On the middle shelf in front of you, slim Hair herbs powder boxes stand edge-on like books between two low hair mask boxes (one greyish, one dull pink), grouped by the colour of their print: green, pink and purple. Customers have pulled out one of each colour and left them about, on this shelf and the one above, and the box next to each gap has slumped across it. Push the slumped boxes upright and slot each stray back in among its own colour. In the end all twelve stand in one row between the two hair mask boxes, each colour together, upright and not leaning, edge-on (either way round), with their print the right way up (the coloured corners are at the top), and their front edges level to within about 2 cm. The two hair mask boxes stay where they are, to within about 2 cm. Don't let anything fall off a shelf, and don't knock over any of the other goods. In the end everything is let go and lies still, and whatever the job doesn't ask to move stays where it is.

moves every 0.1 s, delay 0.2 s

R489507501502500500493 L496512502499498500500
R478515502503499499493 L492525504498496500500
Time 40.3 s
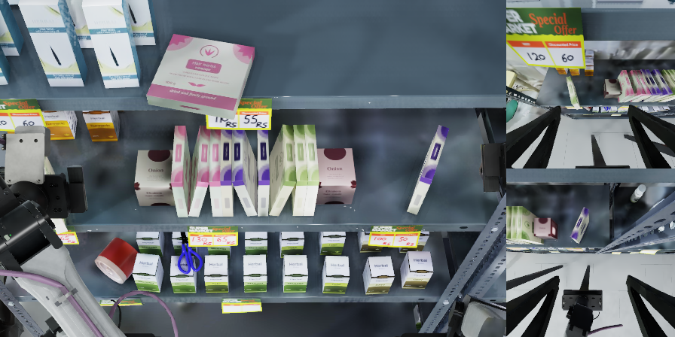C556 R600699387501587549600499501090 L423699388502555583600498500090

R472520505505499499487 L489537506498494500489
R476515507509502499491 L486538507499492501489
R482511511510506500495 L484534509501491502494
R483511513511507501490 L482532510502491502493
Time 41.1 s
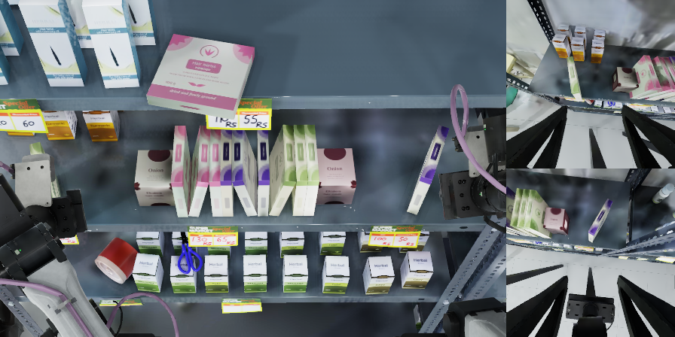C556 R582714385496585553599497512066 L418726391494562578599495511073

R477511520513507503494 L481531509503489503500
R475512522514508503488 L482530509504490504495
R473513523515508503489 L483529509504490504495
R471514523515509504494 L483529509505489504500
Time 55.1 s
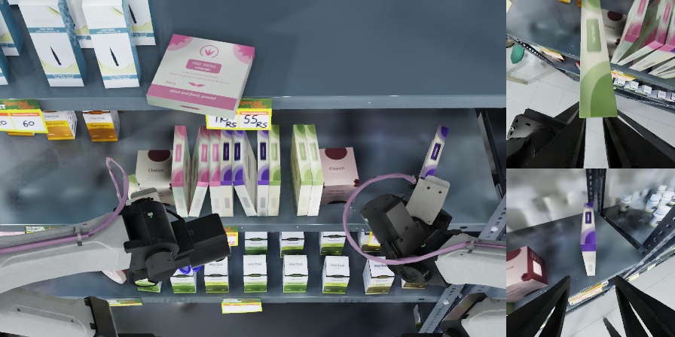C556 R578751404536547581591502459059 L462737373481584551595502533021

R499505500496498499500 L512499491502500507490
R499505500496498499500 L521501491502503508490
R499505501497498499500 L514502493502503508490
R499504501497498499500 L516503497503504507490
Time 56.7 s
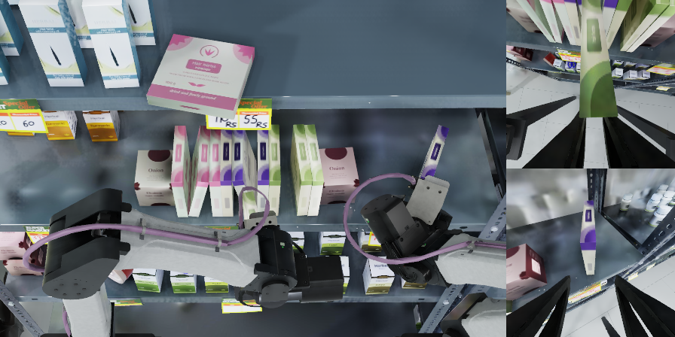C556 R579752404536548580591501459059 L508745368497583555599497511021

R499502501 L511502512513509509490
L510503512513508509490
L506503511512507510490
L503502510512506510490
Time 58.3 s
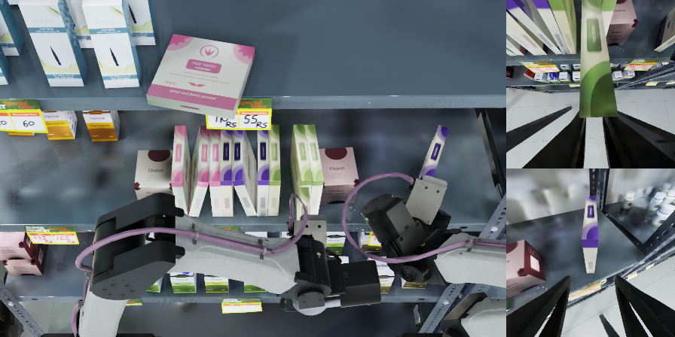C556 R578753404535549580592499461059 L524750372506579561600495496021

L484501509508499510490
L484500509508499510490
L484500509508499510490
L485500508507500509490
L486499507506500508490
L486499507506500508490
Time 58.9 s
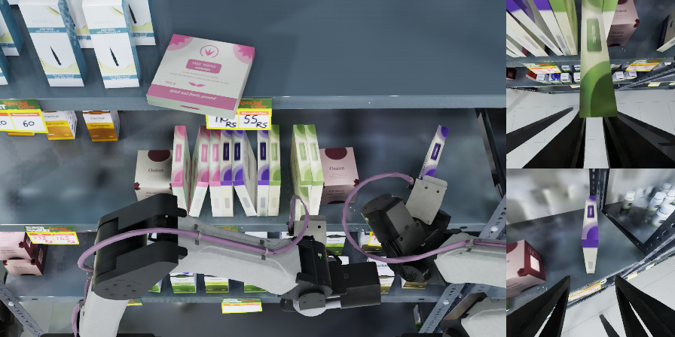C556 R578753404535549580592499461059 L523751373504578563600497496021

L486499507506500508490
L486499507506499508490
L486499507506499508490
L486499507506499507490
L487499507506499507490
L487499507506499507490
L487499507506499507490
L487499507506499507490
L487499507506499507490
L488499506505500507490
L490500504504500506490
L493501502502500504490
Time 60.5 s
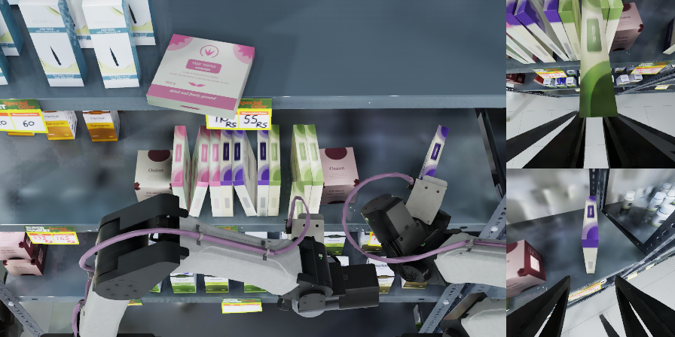C556 R578753404535549580592499461059 L521750374500575566600503497021

L496502501
R498498515502498502500 L497505504501499503490
R497496530503496504500 L498509507501498503490
R495496529503495504500 L498508507501498503490
R495494527503495504500 L498504507500498502490
R497493526503496503500 L499499508500498500490
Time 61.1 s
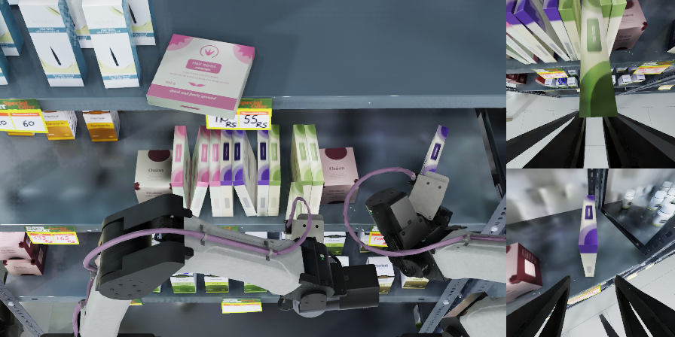C556 R581755408536551578591499459059 L520752376497575566600506498021

R503494526502498502495 L499497509500497500490
R507494526502500501495 L497498509500497500490
R502492519503500501480 L497499509500497500490
R499492513503500502483 L495500508
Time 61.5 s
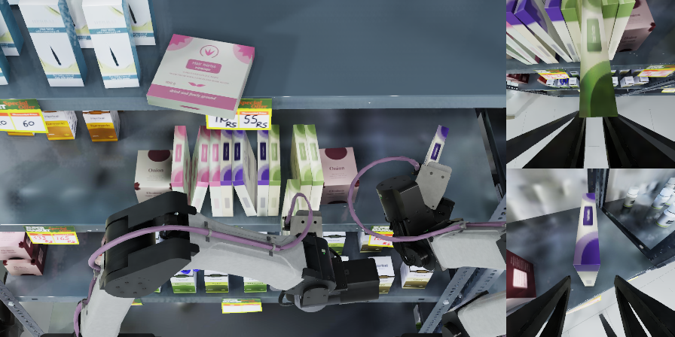C556 R584756413536552577591498459055 L519752378495575566600505501021

R496492509503499502463 L504499516501502497490
R496492508503499502472 L513498523501507494490
R495484506503499502485 L513499533504508493490
R496478504503499501490 L510499538507506494490
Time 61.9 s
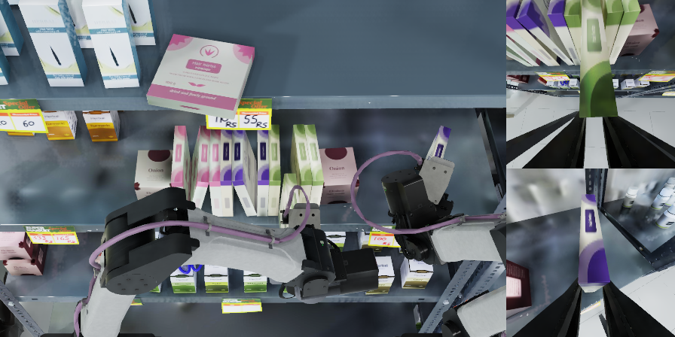C556 R584756415536552577591499458021 L520753383496575566600504501021

R496470502503500501490 L509499541509505495490
R496465502504500501490 L509500542510504495490
R497473502503500501490 L508503539509503496490
R498483502 L506508535507502498490
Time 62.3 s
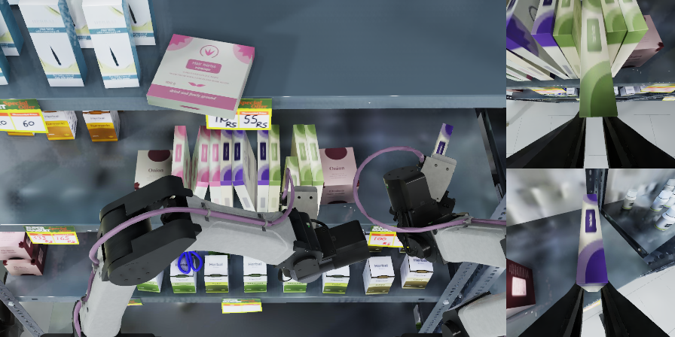C556 R584751415535552578591500459021 L519755395499571570600503499021

R498490502 L505511530505502499490
R497490503 L503514527504502500490
R497488505503500501490 L503509518503502499514
R496487506504500501490 L504505510502502498514
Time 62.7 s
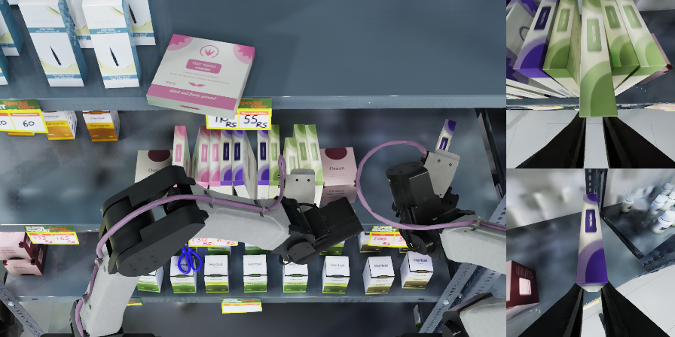C556 R585750413536553577591498459021 L519758406498567574600503499021

R496486507505500502490 L505502502501502498512
R496486507505501502490 L503504499
R495486507505500502490 L502505498
R495486507505500502490 L502505498
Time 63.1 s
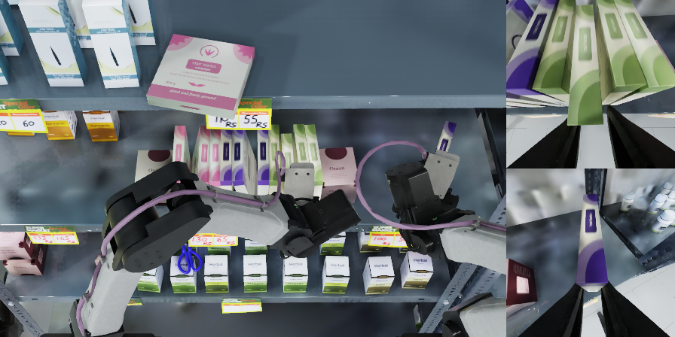C556 R585751413536554576591497459021 L519758408499565576600502499034

R496486507505500502490 L501505492
R496486507505500502490 L501506486
R495486507505500502490 L501507478
R495486507505500502490 L500508472
R495486507505500502490 L500510475498501499484
R495486507505500502490 L498510482498501498484
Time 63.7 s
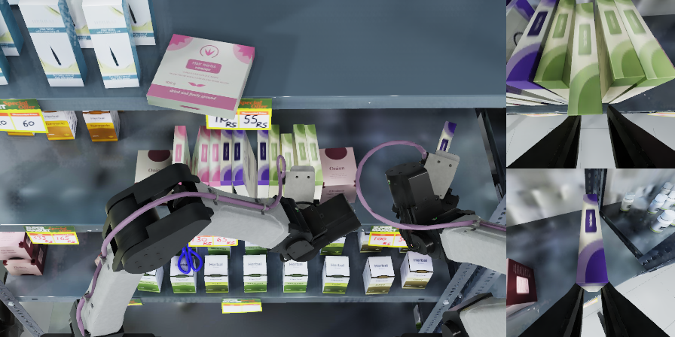C556 R585751413536554576591497459021 L520758405499565576600503499034

R496486507505501502490 L497509495498500498479
R496487507505501502490 L498508503499500498488
R498490505504501501490 L501505511
R499493503503501501490 L501505516
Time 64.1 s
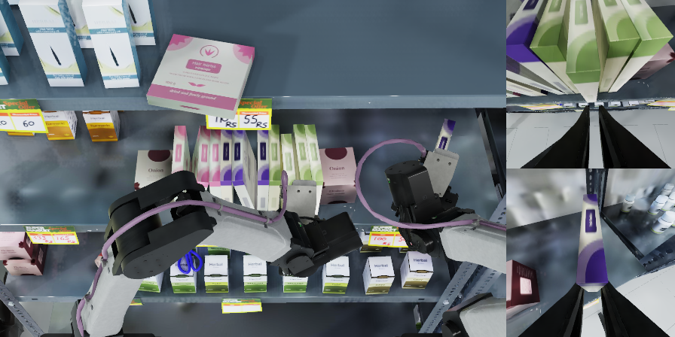C556 R584749414535553577591499459021 L520760402500565576600503498003

R500493502503501501490 L501506516
R500493502503501501490 L503507514498502500500
R500493502503501501490 L505507510497503499500
R500494502503501501490 L507505508497503498500
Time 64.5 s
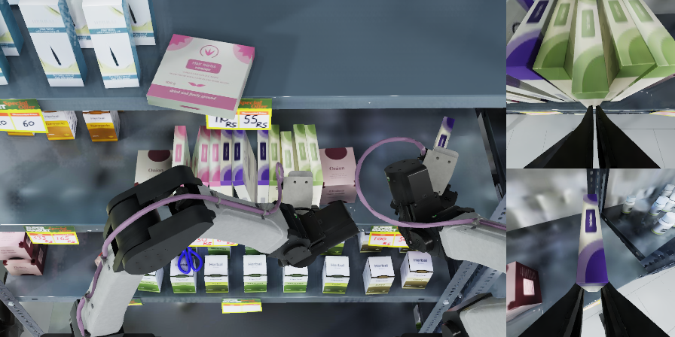C556 R584749414535553577591499459021 L518760407498564577600503500003

R500494502 L508504504497503497500
R500495502 L509504501497503497500
R500495502 L509505490497503497500
R500495502 L509505480497503497500
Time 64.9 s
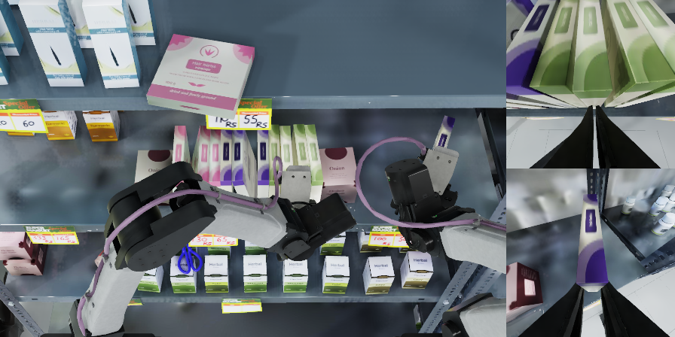C556 R584748414535552578591499459021 L517760409497564577600505500003

R500495502 L502509474500503497500
R500495502 L493514471503502497500
R500495502 L477518479509501497500
R500495502 L469514490515500494500
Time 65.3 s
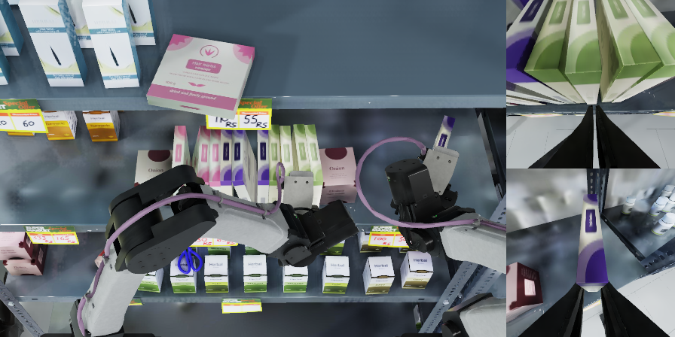C556 R584748415535552578591499459021 L517763404498563577600506498003

R500496502 L477504499515500492500
R500496502 L480497502518501489496
R500497502 L485493502518502488500
R500497502 L485494501516502490500
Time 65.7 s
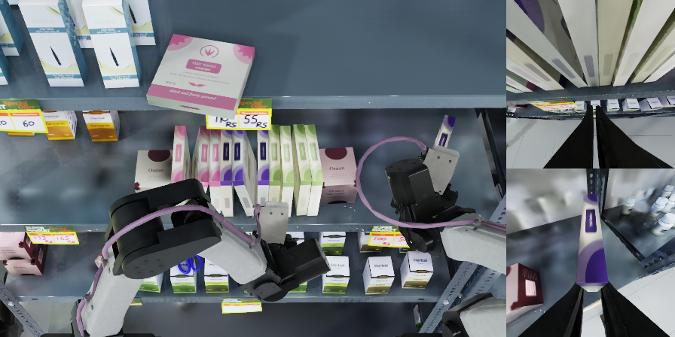C556 R584748415535552578591500459021 L505771400496554584600509498000

R500498501 L491492507513501491500
R500498501 L497492511511500491500
R499498501 L495496512509500493500
R499498501 L491500511507500495500
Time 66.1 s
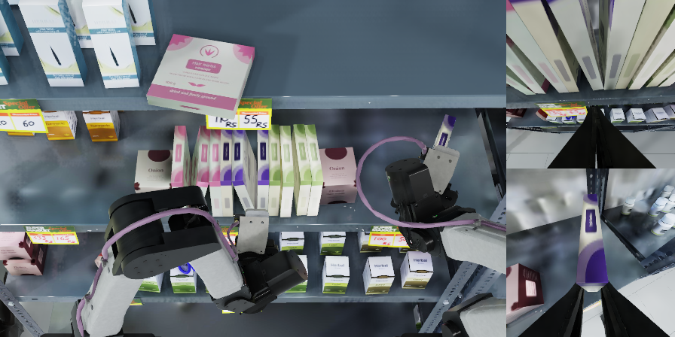C556 R584748415535552578591500459021 L498770401499541591600505499000

R500498501 L494500508505501496500
R500498501 L500500507503502496500
R500498501 L503501507501502496500
R501498501 L503504507500502497500
